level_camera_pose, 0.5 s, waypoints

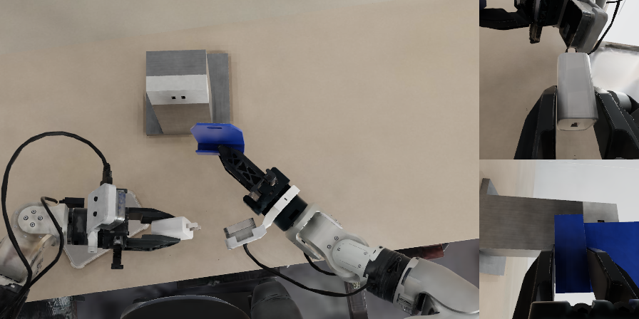R -21 820 214, -73 -4 68, -4 -99 -10, 25. L -92 847 113, 97 23 0, 5 -20 -98, 23. Camera 935, 0 97 24, 100 0 0
R495705304427496568496401490025 L477712278597523500505480402023

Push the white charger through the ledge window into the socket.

R495705304427496568496401490000 L476695279593488534523447418000
